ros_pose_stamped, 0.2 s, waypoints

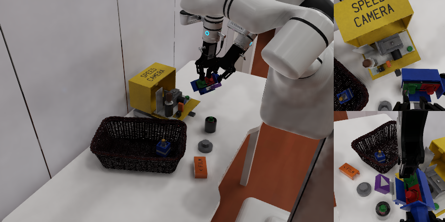R 291 -153 186, 34 55 -77, 90 -44 9, 28. L 302 -71 229, 7 -4 -100, -44 -90 1, 23. Camera -50 783 731, 42 -70 -58, -86 -51 0
right_pose: {position: {x: 0.2910, y: -0.1535, z: 0.1857}, orientation: {x: -0.788, y: -0.511, z: -0.310, w: 0.145}}
right_gripper: {position: 0.0279}
left_pose: {position: {x: 0.3016, y: -0.0709, z: 0.2292}, orientation: {x: 0.974, y: -0.223, z: 0.040, w: 0.013}}
left_gripper: {position: 0.0234}

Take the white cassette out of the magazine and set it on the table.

right_pose: {position: {x: 0.2910, y: -0.1530, z: 0.1861}, orientation: {x: -0.786, y: -0.512, z: -0.315, w: 0.140}}
right_gripper: {position: 0.0000}
left_pose: {position: {x: 0.3049, y: -0.0744, z: 0.2188}, orientation: {x: 0.974, y: -0.225, z: 0.036, w: 0.009}}
left_gripper: {position: 0.0218}
